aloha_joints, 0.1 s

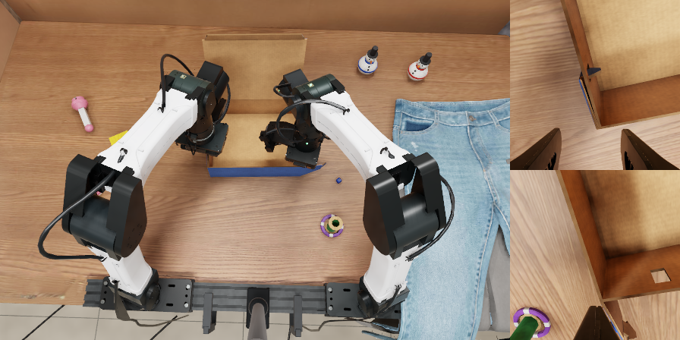R joints 27 111 88 -72 -5 -49, 303 -88 105, -12 3 -99, 96 -25 -12, 0. L joints -20 107 84 -68 0 -9, 318 129 118, -1 0 -100, -21 -98 0, 37. Camera -8 6 910, 33 1 -94, 3 -100 0
[-0.350, 1.864, 1.463, -1.189, 0.002, -0.153, 0.40, 0.470, 1.943, 1.533, -1.251, -0.081, -0.863, 0.00]

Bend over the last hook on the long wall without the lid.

[-0.390, 1.863, 1.447, -1.180, 0.001, 0.051, 0.39, 0.411, 1.883, 1.511, -1.249, -0.133, -0.672, 0.00]
